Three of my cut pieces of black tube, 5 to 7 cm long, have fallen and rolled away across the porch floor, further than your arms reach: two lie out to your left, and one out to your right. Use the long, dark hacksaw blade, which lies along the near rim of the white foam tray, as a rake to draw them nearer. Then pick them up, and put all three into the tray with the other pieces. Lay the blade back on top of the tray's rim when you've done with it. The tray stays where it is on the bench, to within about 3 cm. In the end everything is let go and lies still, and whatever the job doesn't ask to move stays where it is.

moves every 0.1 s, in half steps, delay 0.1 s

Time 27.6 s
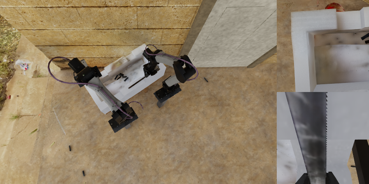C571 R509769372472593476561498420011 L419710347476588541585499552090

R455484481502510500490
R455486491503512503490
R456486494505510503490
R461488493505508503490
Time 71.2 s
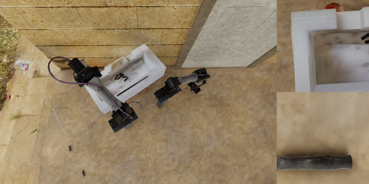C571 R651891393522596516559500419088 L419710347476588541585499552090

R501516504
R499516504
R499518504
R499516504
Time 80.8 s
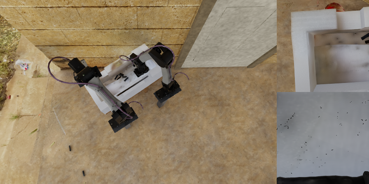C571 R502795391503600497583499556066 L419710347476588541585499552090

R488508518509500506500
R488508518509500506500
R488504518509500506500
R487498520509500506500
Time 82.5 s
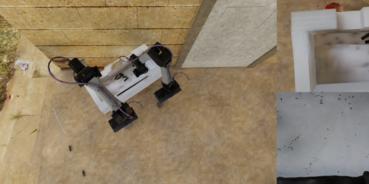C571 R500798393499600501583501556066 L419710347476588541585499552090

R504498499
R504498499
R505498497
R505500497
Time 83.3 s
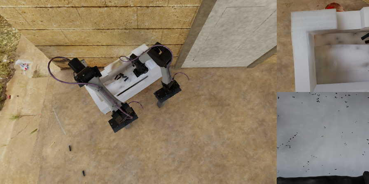C571 R500798393500600501583500556066 L419710347476588541585499552090

hold
R500500500500500502516
R498500500500500502516
R498500500500500502511
hold
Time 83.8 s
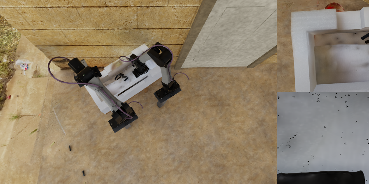C571 R500798393500600501583500556082 L419710347476588541585499552090

hold
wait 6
R502470499 L509512498499490494500
R502442499 L518524494497480487500
R502426499 L521530491495474485500
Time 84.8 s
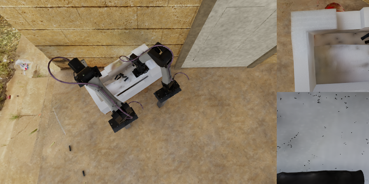C571 R500794393499600502583500556082 L419711347477589540584498554090

R506416499 L524532487496470483492
R513418497495500495500 L522532485496466483492
R520420493494500492500 L523532483496464483495
R529418492494500490500 L523530483496466483495
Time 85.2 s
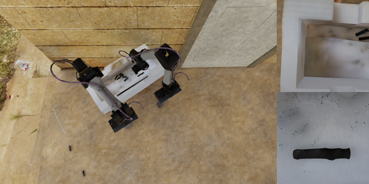C571 R499780395496600504583501556082 L423716346480591536576491565083

R534416494494500490500 L523530483496466483500
R538414495494500492500 L523532481494466482500
R532434493494500492500 L520526484495472486500
R534436496496498493500 L520526484493472486500
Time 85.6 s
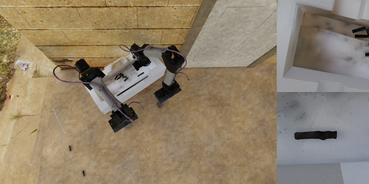C571 R502767396496600505583501555082 L426720345483593532565486575078

R537434501498498493500 L521526482493470486500
R539420507500500498500 L523530481494468484500
R531432507 L519526480493474486500
R533434510506500501500 L519526480493474486492
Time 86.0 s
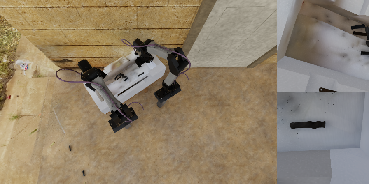C571 R507755398495600506584501554082 L429724344486595528554483582078

R536436513508500502500 L521526482493472486492
R538426521512500503500 L527532482494470484500
R528436519512500503500 L523526483495474486500
R528436521514498503500 L521526482495474486495
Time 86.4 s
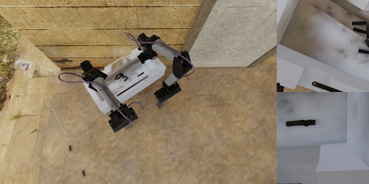C571 R512745400491599512585501553082 L432728343490596525543482588071

R534438522514500503500 L520526484495472486495
R540428530517502506500 L526530486494470482500
R529438525515500506500 L521524489495476486500
R527436525515498506506 L521524489495474486500
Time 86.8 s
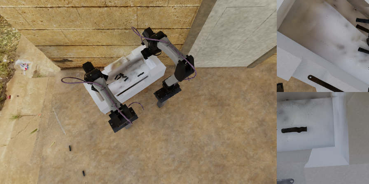C571 R517735405487597521586500551082 L434731341493597521531482593066

R527436525513498505506 L524526487495474485500
R533426533517500508500 L528530486496472483500
R525438524515500508500 L523524489497476485500
R522436522514498510500 L525522490497476485492
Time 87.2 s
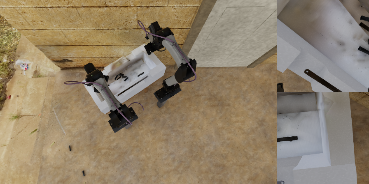C571 R523724410485594530587498549087 L437735340497598519518482597066

R520436521514496511500 L525524491498474483492
R526424531518498512500 L529530489496472481500
R517438525514498511500 L525524490497476485500
R504462511508494508500 L529530489496470481495
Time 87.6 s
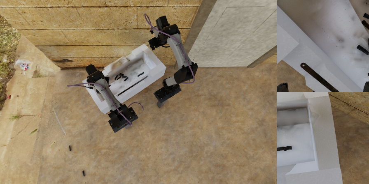C571 R529714414482590539589498546087 L440739339502598517506482598059

R491486502501494504500 L536536488495464476500
R490496500499494504500 L541546483492456471494
R491496502 L545548484493454470500
R491494504 L545546484495452470494
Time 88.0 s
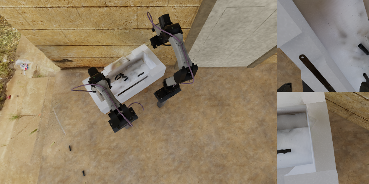C571 R529713413480590539588498548087 L444746337509598516486485598051

R491494504 L546544486495450470495
R493494504 L544540488495452470493
R495496505 L540536489494458472495
R497500505 L533530489495464476500
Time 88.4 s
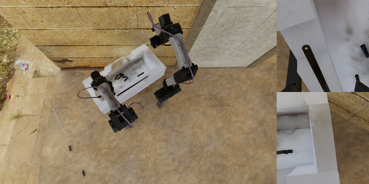C571 R528712413479590539587499549087 L450752336518597518464490593043

R497502503 L525520491496474483500
R499502504 L522516493495478485500
R499502504 L520514493495480486500
L523518489495480485500
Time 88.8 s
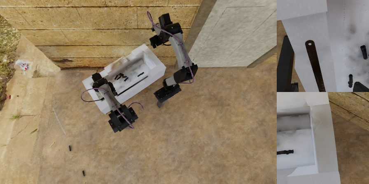C571 R528712414478590539587500549087 L452755336521596520453492588043

L524518487495482485500
L524516487495482485500
L524516487494484484500
L519512488495486488500
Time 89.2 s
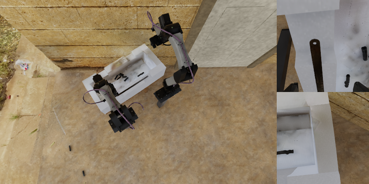C571 R528712414478590539587500549087 L454757336524595521446495584043

L517508488494490490500
L513504489496494493500
L513504489496496493500
L513504487494496492500
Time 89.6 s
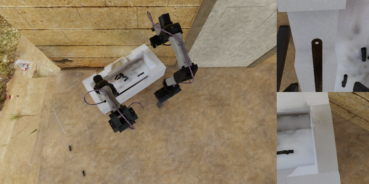C571 R528712414478590539587500549087 L454758336525594522444496583043

L513504487494498492500
L511504486495498495500
L511504488495498495500
L508502492
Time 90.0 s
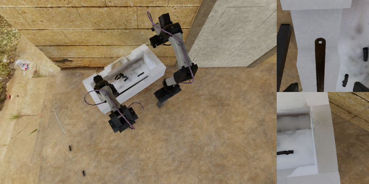C571 R527712414478590539587500549087 L456758335526594521443498582043

L503500495
hold
hold
hold
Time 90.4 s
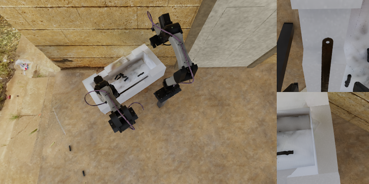C571 R527712414478590539587500549087 L456758334527594520442500582043

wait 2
L505524512500502500491
L512542519500504498491
L513550522502502499495
L509546525
